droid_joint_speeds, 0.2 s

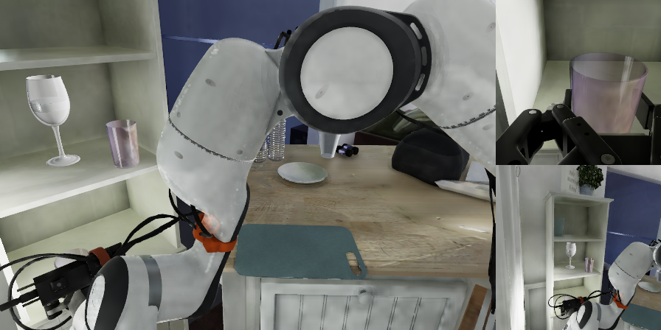R joints 29 51 7 -101 -134 115 -24, 702 318 23, 98 -13 -15, -13 -99 1, 62. Camera 87 479 496, 61 -68 -40, -74 -67 0

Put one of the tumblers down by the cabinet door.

[-0.06, 0.13, -0.04, 0.29, -0.04, 0.17, -0.07, 0.76]
